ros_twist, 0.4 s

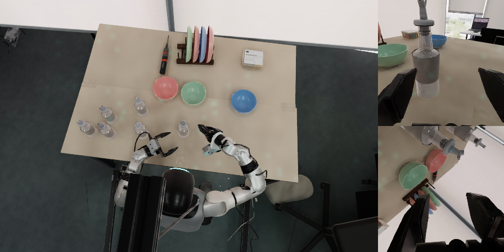R 317 -57 226, 56 66 -50, -16 68 72, 44. L 265 79 108, 56 -83 0, -83 -56 3, 75. Camera -32 -43 1367, 29 4 -96, 15 -99 0

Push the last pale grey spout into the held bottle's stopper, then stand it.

right_twist: {linear: {x: 0.000, y: 0.000, z: 0.000}, angular: {x: 0.00, y: 0.00, z: 0.00}}
right_gripper: {position: 0.044}
left_twist: {linear: {x: -0.006, y: 0.001, z: 0.000}, angular: {x: -0.02, y: 0.00, z: 0.00}}
left_gripper: {position: 0.075}
